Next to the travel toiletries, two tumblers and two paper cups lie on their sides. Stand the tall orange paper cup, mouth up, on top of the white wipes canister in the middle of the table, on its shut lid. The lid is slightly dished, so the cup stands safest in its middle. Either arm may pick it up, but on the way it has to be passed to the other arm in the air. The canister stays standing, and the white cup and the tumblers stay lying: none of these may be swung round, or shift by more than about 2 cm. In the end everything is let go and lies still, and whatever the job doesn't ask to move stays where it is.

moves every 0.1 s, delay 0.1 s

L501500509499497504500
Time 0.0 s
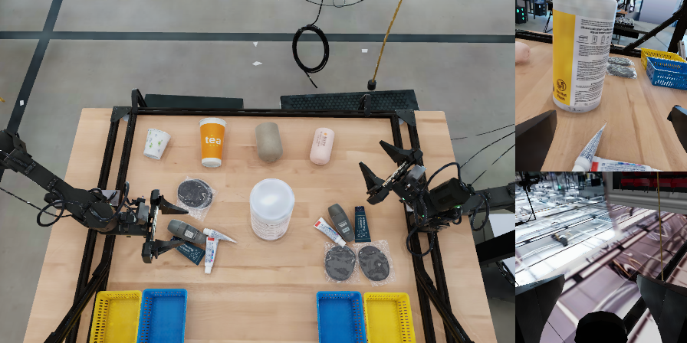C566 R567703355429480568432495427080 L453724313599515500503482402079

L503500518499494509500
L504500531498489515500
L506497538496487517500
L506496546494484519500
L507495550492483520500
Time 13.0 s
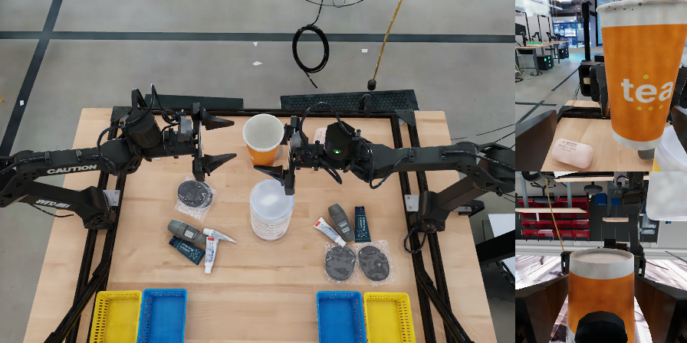C566 R498692342401514508492500400066 L480683353600498510510499400079

R511505456499495500500 L474500497
R508510465500496500500 L487499498
R506513474 L496501499
R504514486
R502514491
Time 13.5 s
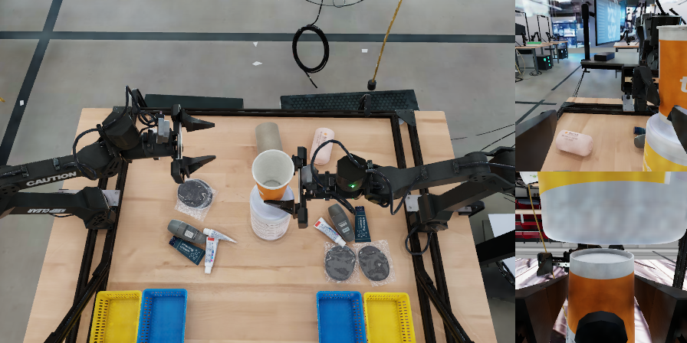C566 R502697326401515503497500400065 L473683352600498509509499400079

R501512497
R501509499
R501506501
R500504500
R500502500
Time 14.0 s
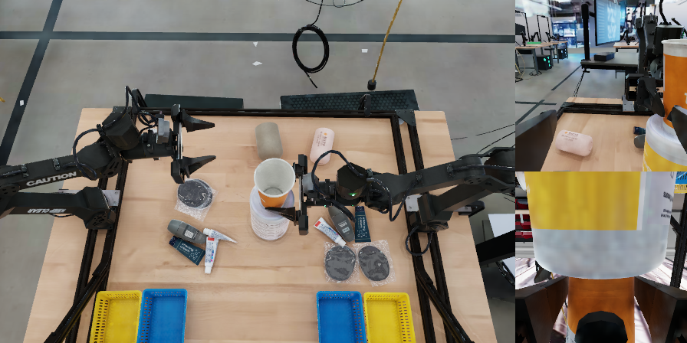C566 R503700325401514502498500400065 L473683352600498509509499400079

hold
hold
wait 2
R500501500500500499515
R500501500500500499515
R500500500500500500511
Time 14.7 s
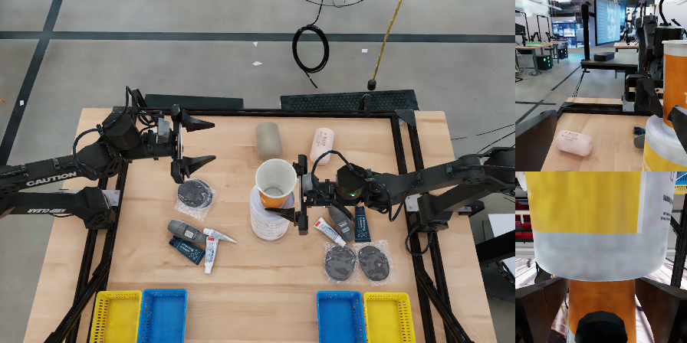C566 R503701325401516502498500400078 L473683352600498509509499400079

hold
hold
hold
hold
R506499500
R512498499
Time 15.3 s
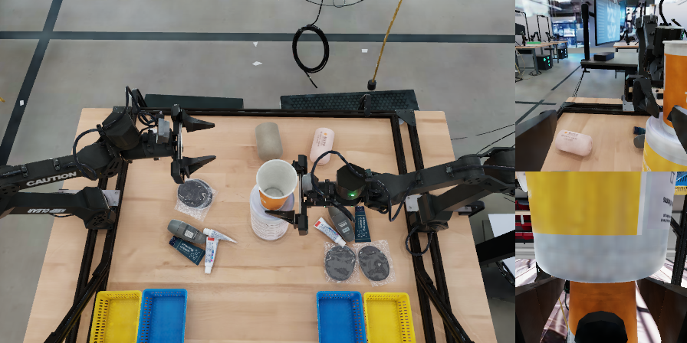C566 R503701325401515502498500400080 L473683352600498509509499400079

R526493499
R538490498
R544485498
R544483498
R535486499
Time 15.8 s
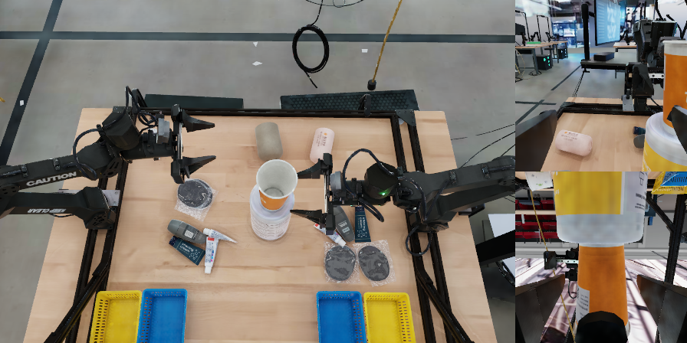C566 R519696324401515502498500400080 L473683352600498509509499400079

R525489500
R512493500
R504497500
R500498500
hold
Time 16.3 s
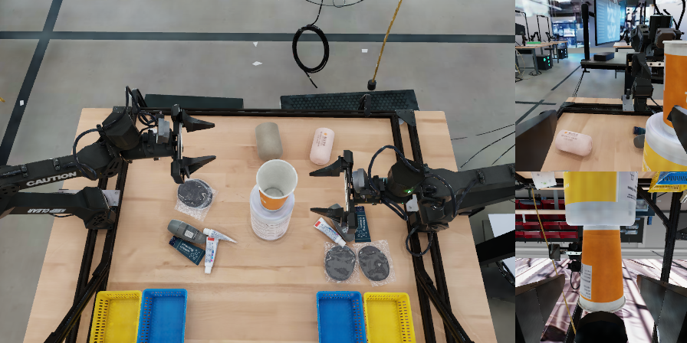C566 R527693324401515502498500400080 L473683352600498509509499400079

hold
hold
R501498500
hold
hold
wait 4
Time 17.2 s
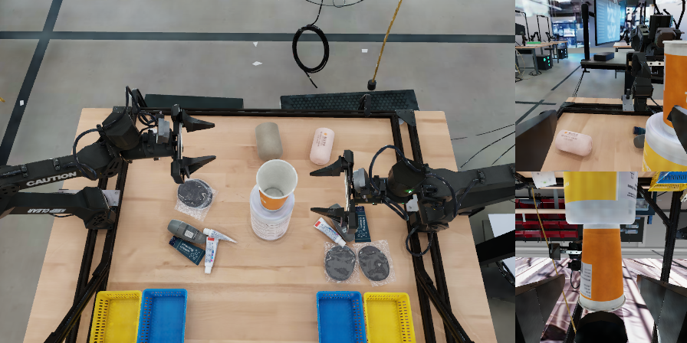C566 R528693324401514502498500400080 L473683352600498509509499400079

hold
hold
hold
hold
hold
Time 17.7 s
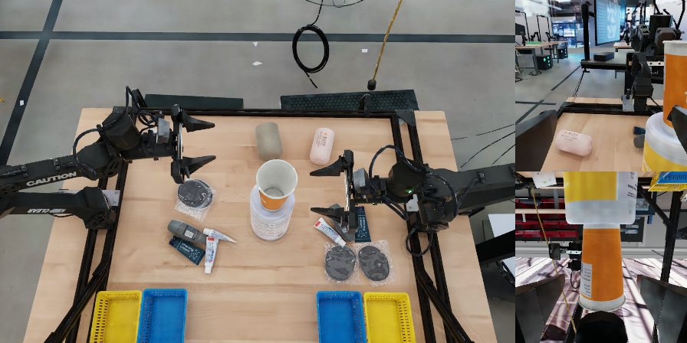C566 R528693324401514502498500400080 L473683352600498509509499400079

hold
hold
hold
hold
hold
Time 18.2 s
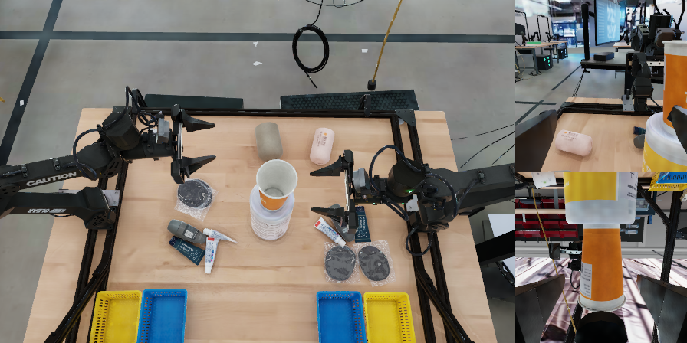C566 R528693324401514502498500400080 L473683352600498509509499400079

done
